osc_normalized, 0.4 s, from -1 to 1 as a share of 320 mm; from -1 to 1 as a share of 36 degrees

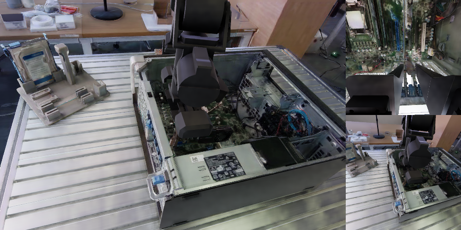R 398 126 149, 0 0 -100, 87 49 0, 17. Camera 719 168 504, -68 -12 -72, -29 95 11

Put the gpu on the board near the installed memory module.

[0.000, -0.001, -0.022, -0.012, 0.036, 0.000, 1.00]
